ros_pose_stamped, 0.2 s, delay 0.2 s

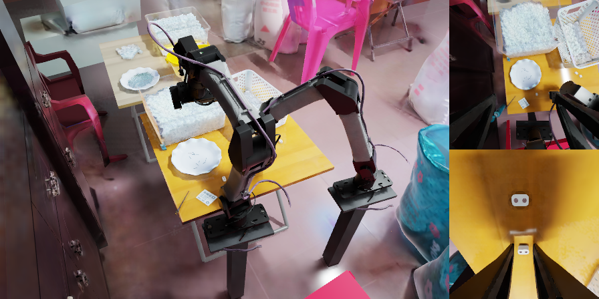R 215 57 17, 0 0 -100, 100 7 0, 28. L 274 275 319, 47 1 -88, -1 -100 -1, 90. Camera -559 448 991, 66 -21 -72, -31 -95 -1
right_pose: {position: {x: 0.2151, y: 0.0566, z: 0.0166}, orientation: {x: 0.682, y: 0.731, z: 0.000, w: 0.001}}
right_gripper: {position: 0.0278}
left_pose: {position: {x: 0.2745, y: 0.2752, z: 0.3189}, orientation: {x: -0.970, y: 0.005, z: -0.244, w: 0.006}}
left_gripper: {position: 0.0896}

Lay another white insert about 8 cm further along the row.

right_pose: {position: {x: 0.2195, y: 0.0609, z: 0.0408}, orientation: {x: 0.687, y: 0.726, z: 0.014, w: -0.001}}
right_gripper: {position: 0.0289}
left_pose: {position: {x: 0.2744, y: 0.2752, z: 0.3190}, orientation: {x: -0.970, y: 0.005, z: -0.244, w: 0.006}}
